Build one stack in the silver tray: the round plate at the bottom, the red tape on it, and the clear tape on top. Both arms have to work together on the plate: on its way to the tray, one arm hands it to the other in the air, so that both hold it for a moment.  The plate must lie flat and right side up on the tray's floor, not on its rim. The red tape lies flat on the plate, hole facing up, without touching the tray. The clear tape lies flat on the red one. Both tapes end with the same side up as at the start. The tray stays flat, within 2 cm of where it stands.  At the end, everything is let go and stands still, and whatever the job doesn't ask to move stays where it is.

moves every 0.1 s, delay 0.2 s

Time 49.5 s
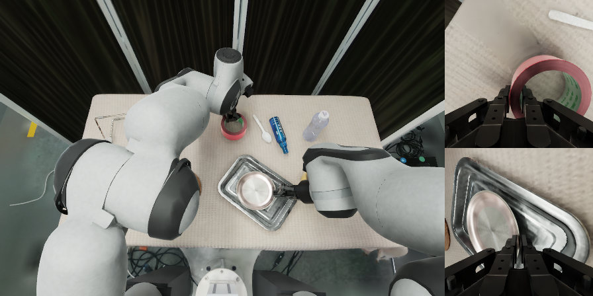C568 R546711294444582513580557484005e562558235 L503710370500600499563499423014e463591272

hold
R499500500500499500514
R499500500500499500513
R499500500500499500513
hold
hold
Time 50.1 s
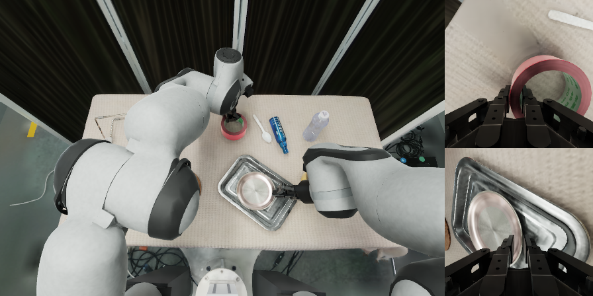C568 R546711294444582513580557484017e562558235 L503710370500600499563499423014e463591272

hold
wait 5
R507494499 L500489501
R513487498 L500477501
R516467498 L504462489
R518449498 L507449477
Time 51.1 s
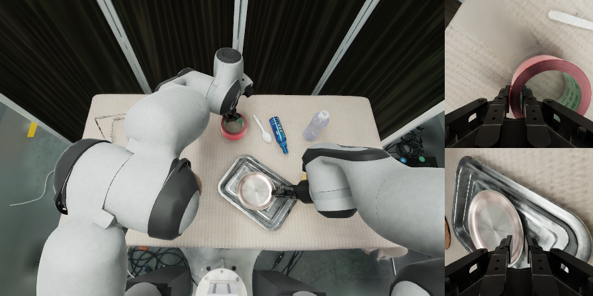C568 R546711294444582512581557485019e562558233 L503709370501600500563499423014e463590272

R521448502499503495514 L510458460
R524454506499504491514 L513472447
R525464508499504487513 L513487438
R520480505499503489500 L509497451499498502490
R522492506498503488500 L509501453500497502490
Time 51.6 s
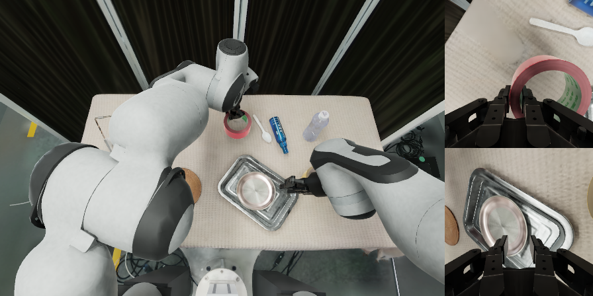C568 R552697296449585510584552484031e564553220 L506697364501600500562499421014e462582266

R524500508497503486500 L509501454500497501490
R527504511496503483500 L510500450
R520503511497503488500 L508497460
R520502514498503488500 L508496458
R523502517498503486500 L509495456
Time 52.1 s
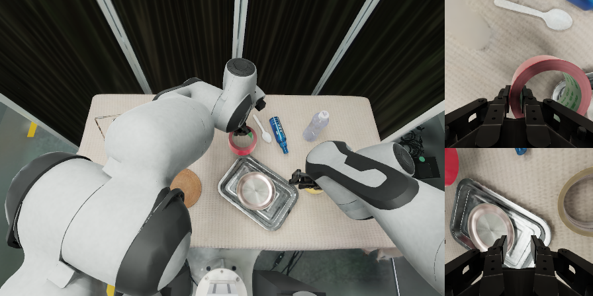C568 R559693298464593508591537481032e564552213 L510698348501600499562499422014e462575258

R527502519497503483500 L511496451
R521503517497503488500 L509496460
R520504517497503489500 L510495458
R522506518497502488500 L510495456
R526508520496503485500 L511496451
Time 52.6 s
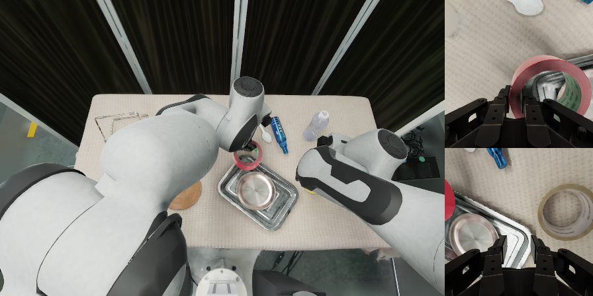C568 R565691302480598506596520479032e564552214 L514699334501600499562498422014e463569252

R520510518497502489500 L508496461
R516511517497502492500 L507496462
R513513514497502494500 L506495466
R513513513497502495500 L506495468
R512512512497502495500 L506496470
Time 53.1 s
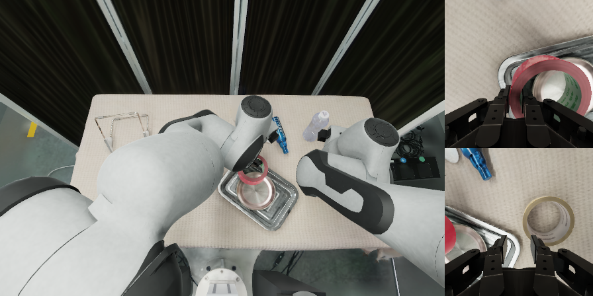C568 R570690305494600504597507477032e564552215 L518699321501600498563498422014e463566246

R511511511497501496500 L505496473
R509511510497501497500 L503495480
R508511508498501498500 L502495483
R507511507497501499500 L502495485
R507511506 L503495485
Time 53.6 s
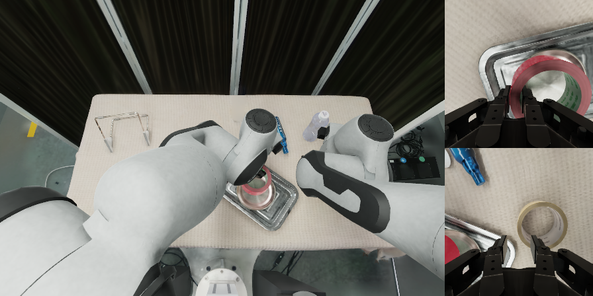C568 R572690307499600504597502476032e564553217 L520700313501600498563498422014e462564242

R506511507 L503496485
R506510506 L503496485
R504509505 L503496485
R501506502 L502495488
L501495491
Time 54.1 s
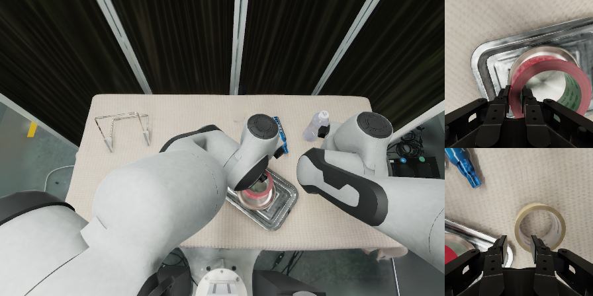C568 R574692309500600502597501475032e564553220 L521700309501600498563498422014e462563241

R499498499 L501495493
R499496498 L500495495
R500495498 L501495495
R500496498 L500495495
R500496498 L500496497
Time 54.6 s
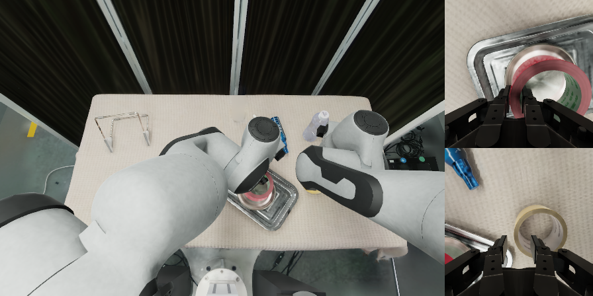C568 R574694309500600500597500475032e564554223 L521700308501600498563498423014e462562240

R500496498 L499498499
R500496498
R500496498 L499501501
R500496497 L499502501
R500497497 L499502502
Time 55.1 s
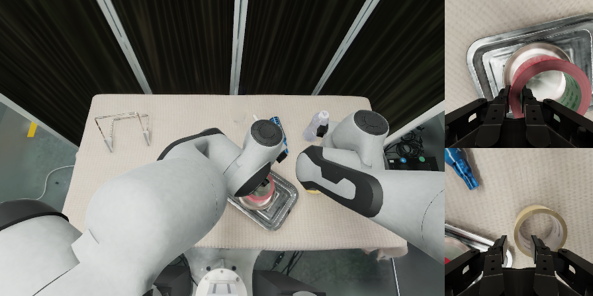C568 R574694310500600500597500475032e564554223 L522698307500600500564500423014e462561238

R500499497 L500502502
R500500497 L500501502
R500501497 L500501502
R500502498 L500501502
L500501502
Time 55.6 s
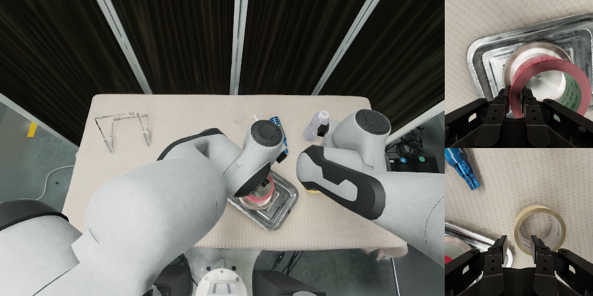C568 R574693309500600501597501475032e564554222 L521698306500600500564500423014e462561238

L500501502
L500501502
L500501502
R499510501 L500508502
R497520500 L501514502
R497529500 L501518502
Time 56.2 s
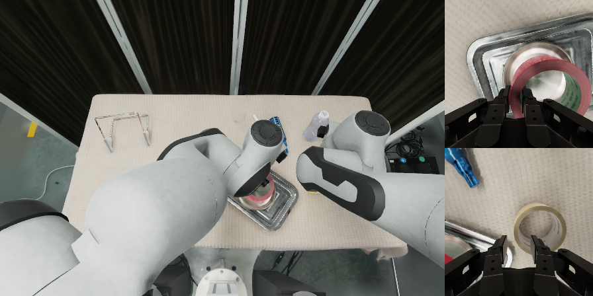C568 R574693309500600500597501475032e564554222 L521698306500600500564500423014e462561238

R497534500 L501520501
R497536503 L501519501
R497534505 L502516501
R496528507 L502511501
R496525507 L502510502
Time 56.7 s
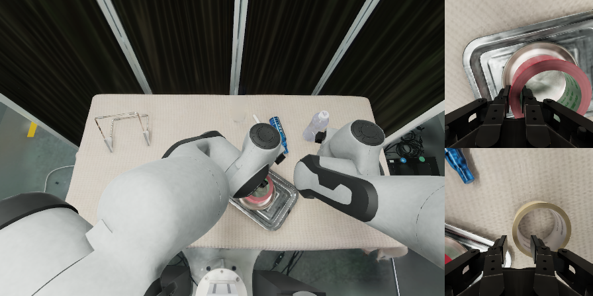C568 R574699307500600502597500475032e565555224 L521702307500600500564500423014e463563240

R496522508 L502510502
R496521508 L502511502
R496520508 L502512502
R496518508 L502513502
R496515508 L502514502
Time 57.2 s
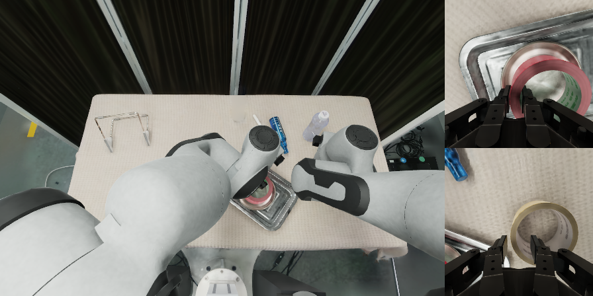C568 R574704306500600502597500475032e565556229 L521705307500600500564500423014e464564242

R496513508500500500492 L502512502
R496512509500500500492 L502509502
R496511508500500500492 L502506502
R497510506 L503504503
R498507504 L503504503
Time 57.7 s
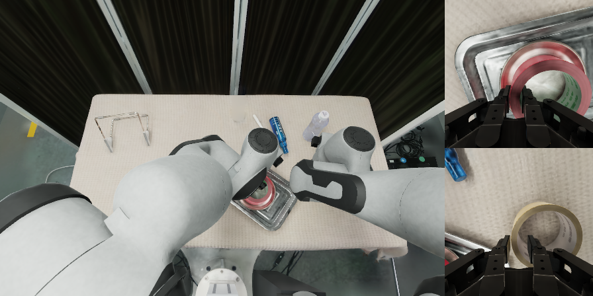C568 R573706307500600502597500476024e565557231 L521708306500600500564499423014e465565243

R499503502 L503504503
L503504503
R500496500 L503503503
R500496499 L503502502
R500496498 L502501501
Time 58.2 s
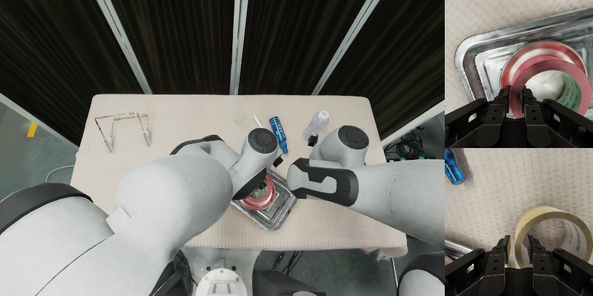C568 R573709309500600501597500476024e565559235 L521708307500600500564500423014e465565244

R500496498500500501476
R500496498500500501476
R500496498500500501477
R500496497500500500490
R500497497500500500490
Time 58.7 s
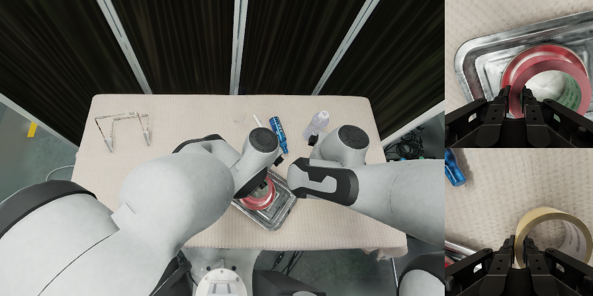C568 R573709309500600502597500475010e565559235 L522709307500600500564500423014e466566244

R500497497500499500490
R500497497
R500497497
R500497497
R500498497
R500499498
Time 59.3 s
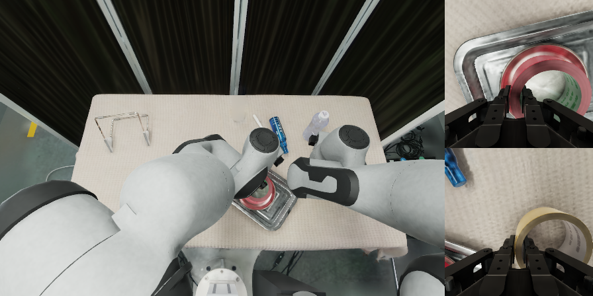C568 R573708309500600502597500475010e565559235 L522709307500600500564500423014e466566244

hold
hold
hold
hold
hold
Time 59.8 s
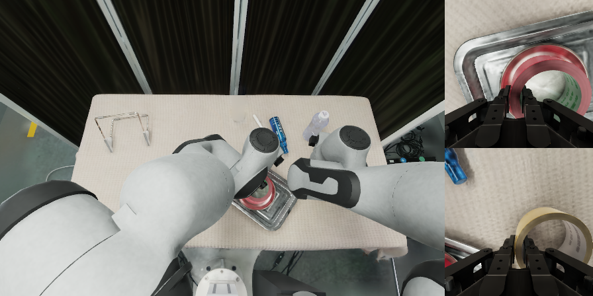C568 R573708308500600502597500475010e565558234 L522709307500600500564500423014e466566244

L499499499500500500522
L499499499500500500522
L499499499500500500522
L499499499500500500513
hold
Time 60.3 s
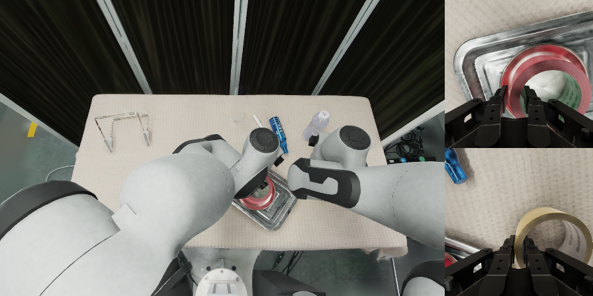C568 R573708308500600502597500476010e565558234 L522709307500600500564500423029e466566244

hold
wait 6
R500490500 L499488499
R500479500 L500475499
R500458501 L498456506500500500540
R499440501 L497441512500500500540
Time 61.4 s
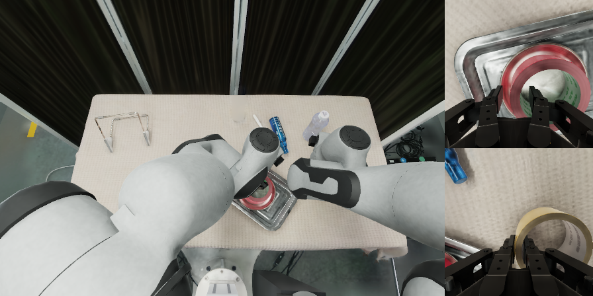C568 R573707308500600501597500476010e565558233 L522708307500600500564500423036e465565243

R488441499 L494450526500500499540
R478449496 L491465538500500499536
R468463492 L489483548499501498524
R472479491 L492499539498502499513
R468491489 L494506541498502499500
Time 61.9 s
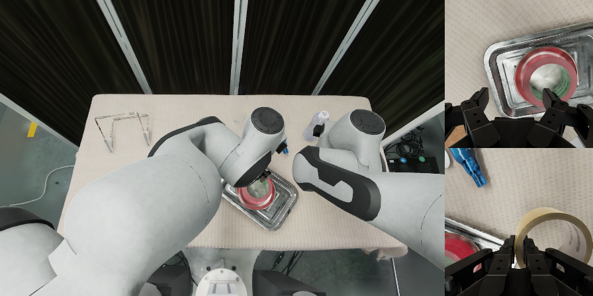C568 R570691309499600501597501477010e564554221 L519690313499600501565502424078e459560237

R466498489500503499490 L498509544498502498500
R460500488500504499490 L498509551498502498500
R468499490500503499490 L501510544497502498500
R466498491501503499490 L499510546497502498500
R465496491501503500490 L499509548497502498500
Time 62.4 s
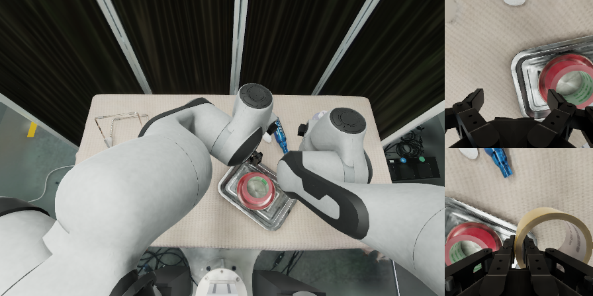C568 R557688307499600501598501478010e561552216 L513687326498600502565503424085e459562241

R460496490501504500490 L498508553497502498500
R468496491501504500490 L501509544498501498500
R466496491501504500490 L500509547498501497500
R464496490501504500490 L500510548498502497500
R459496490501504500490 L498508553497502497500
